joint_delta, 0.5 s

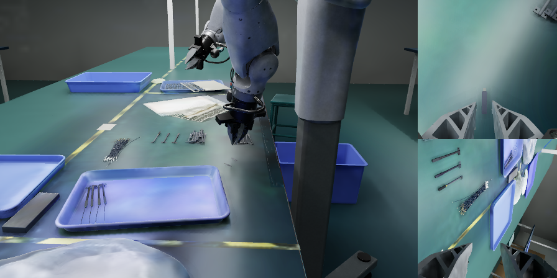R joints 35 -52 -113 -88 -23 -17 -76, 409 -288 213, 41 82 -41, -1 45 89, 22. L joints -15 -51 63 -135 -99 14 32, 224 83 54, 18 -29 -94, -84 -54 0, 12. Camera 221 1009 398, 8 -94 -34, -100 -8 -1

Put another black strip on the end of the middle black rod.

R500500500500500500500501 L560471496548519475503499
